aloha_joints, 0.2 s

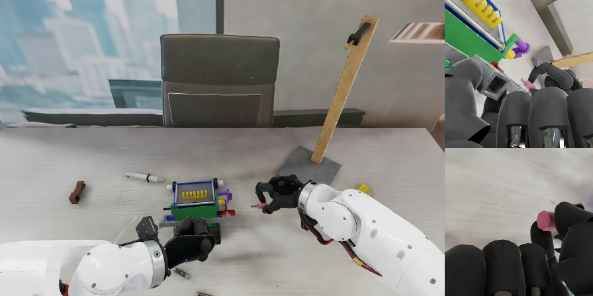R joints -70 -51 46 -79 -37 -11 10, 487 -132 50, -16 64 -75, -99 -6 16, 11, tips -11 -137 188, -4 -152 186, -19 -117 104, -8 -115 99, 5 -116 88. L joints 34 -38 18 -112 133 -1 -12, 397 40 106, 79 8 -61, 10 -99 0, 16, tips -12 142 197, -10 162 189, -13 122 113, 1 121 103, 13 122 90. Camera 90 -16 695, 69 -1 -73, -2 -100 0
[0.598, -0.665, 0.312, -1.961, 2.315, -0.018, -0.204, 0.18, -0.012, 0.142, 0.197, -0.010, 0.162, 0.189, -0.013, 0.122, 0.113, 0.001, 0.121, 0.103, 0.013, 0.122, 0.090, -1.228, -0.898, 0.810, -1.371, -0.646, -0.198, 0.176, 0.12, -0.011, -0.137, 0.188, -0.004, -0.152, 0.186, -0.019, -0.117, 0.104, -0.008, -0.115, 0.099, 0.005, -0.116, 0.088]

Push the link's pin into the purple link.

[0.639, -0.685, 0.337, -1.946, 2.400, 0.017, -0.284, 0.00, -0.013, 0.143, 0.197, -0.010, 0.162, 0.189, -0.013, 0.122, 0.113, 0.001, 0.121, 0.103, 0.013, 0.122, 0.090, -1.161, -0.982, 0.779, -1.307, -0.662, -0.208, 0.208, 0.00, -0.011, -0.137, 0.188, -0.004, -0.153, 0.186, -0.019, -0.117, 0.104, -0.009, -0.115, 0.098, 0.005, -0.116, 0.088]
